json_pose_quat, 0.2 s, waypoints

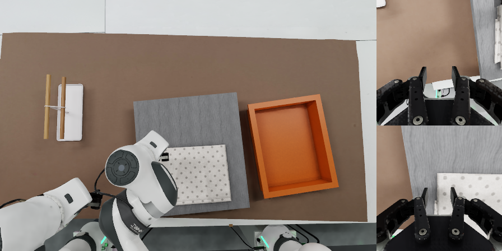R 381 123 131, 0 0 -100, 9 -100 0, 45. L 279 292 239, 0 0 -100, -16 -99 0, 44. Camera 433 -1 884, 9 -1 -100, 1 -100 1
{"right": {"position": [0.381, 0.123, 0.131], "rotation": [0.000, 0.999, 0.043, -0.002], "gripper": 0.045}, "left": {"position": [0.279, 0.292, 0.239], "rotation": [0.000, -0.997, 0.079, 0.001], "gripper": 0.044}}

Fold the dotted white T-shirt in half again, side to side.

{"right": {"position": [0.380, 0.121, 0.123], "rotation": [0.003, 0.999, 0.043, -0.003], "gripper": 0.044}}
